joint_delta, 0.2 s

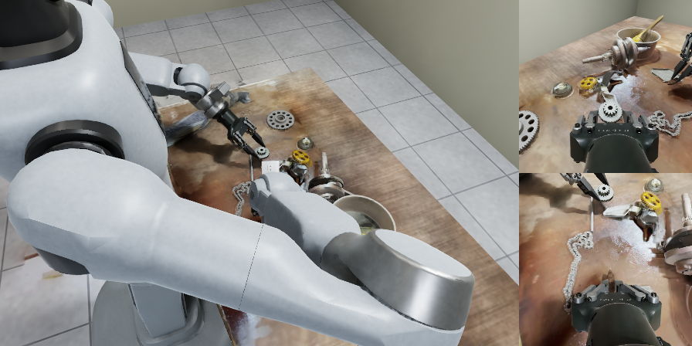R joints 15 57 -99 116 83 -28 20, 307 -4 42, 14 39 -91, 94 -33 0, 12. L joints 102 -46 -35 -112 -18 21 33, 362 211 59, 53 -55 -64, -72 -69 0, 48. Camera 117 -453 849, 21 58 -79, 94 -34 0

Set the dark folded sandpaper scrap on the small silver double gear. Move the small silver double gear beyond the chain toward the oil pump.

R494516511506564512562488 L465503551487521513506456
